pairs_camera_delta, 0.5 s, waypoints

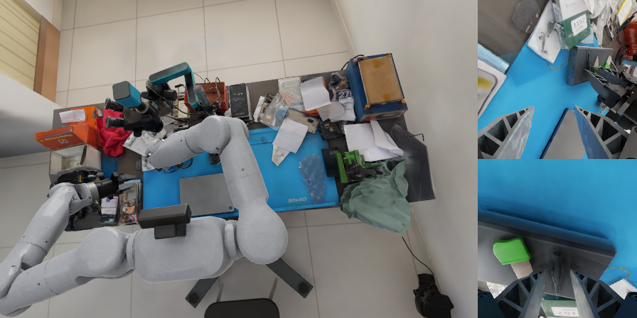R -303 -9 1198, -15 4 99, -57 81 -12, 22. L -430 93 1122, 67 -19 72, 43 -70 -58, 39. Camera 1143, -14 -24 -96

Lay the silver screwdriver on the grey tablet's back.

R: position x=-1 y=-6 z=-28 rotation rx=+0.0 ry=+0.1 rz=-0.1 grip=+1 | L: position x=+0 y=+0 z=+0 grip=-1
